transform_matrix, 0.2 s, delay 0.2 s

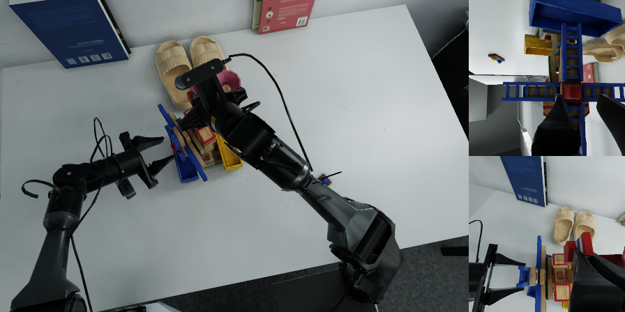R 434 19 332, 71 27 -65, 33 -94 -3, 8. L 386 129 191, 35 -79 -50, 93 37 6, 47. Camera 118 13 930, 29 -6 -96, -19 -98 0
right matrix: 0.620 0.332 0.711 0.434 0.197 -0.943 0.269 0.019 0.759 -0.027 -0.650 0.332; gripper: 0.008
left matrix: -0.137 0.926 0.351 0.386 0.488 0.371 -0.790 0.129 -0.862 0.063 -0.503 0.191; gripper: 0.047

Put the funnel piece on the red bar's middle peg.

right matrix: 0.646 0.371 0.667 0.413 0.258 -0.929 0.267 0.025 0.718 0.000 -0.696 0.313; gripper: 0.000
left matrix: -0.138 0.926 0.351 0.386 0.487 0.372 -0.790 0.129 -0.863 0.061 -0.502 0.191
